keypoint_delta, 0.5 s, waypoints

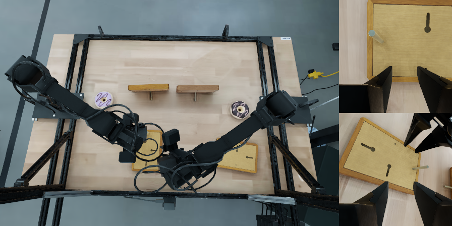R -30 787 96, -61 72 32, -17 -52 84, 30. L -141 837 143, 29 96 -2, -2 -1 -100, 30. Camera 884, -1 95 30, 100 1 0

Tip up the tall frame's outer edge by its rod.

R503502467484485523491460530 L512500523496501495496501505
